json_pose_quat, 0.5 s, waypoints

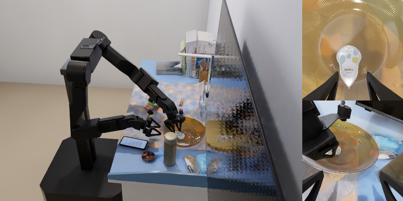R 449 -230 101, 94 1 -33, 10 -96 27, 99. L 555 -153 33, 34 -31 -89, -68 -74 0, 48. Camera 534 -1550 1217, -8 82 -56, 100 10 0
{"right": {"position": [0.449, -0.230, 0.101], "rotation": [0.081, 0.808, 0.119, 0.571], "gripper": 0.099}, "left": {"position": [0.555, -0.153, 0.033], "rotation": [0.088, 0.906, -0.352, 0.220], "gripper": 0.048}}

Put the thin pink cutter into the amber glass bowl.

{"left": {"position": [0.558, -0.153, 0.038], "rotation": [0.087, 0.905, -0.350, 0.226]}}
